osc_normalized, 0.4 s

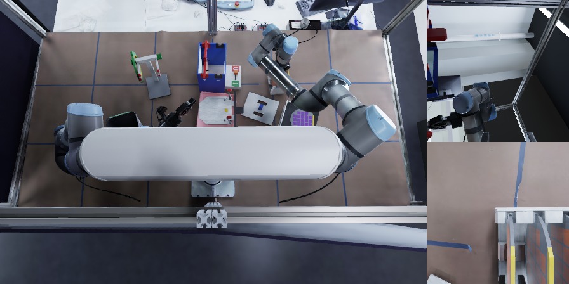R 602 -397 141, 0 0 -100, 9 -100 0, 16. L 354 96 345, 62 -73 29, -27 15 95, 42. Camera -141 -15 1607, 21 1 -98, -1 -100 -1

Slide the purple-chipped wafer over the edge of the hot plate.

[0.003, 0.000, 0.184, 0.000, 0.000, 0.000, 0.32, 0.000, 0.000, 0.000, 0.000, 0.000, 0.000, 0.05]
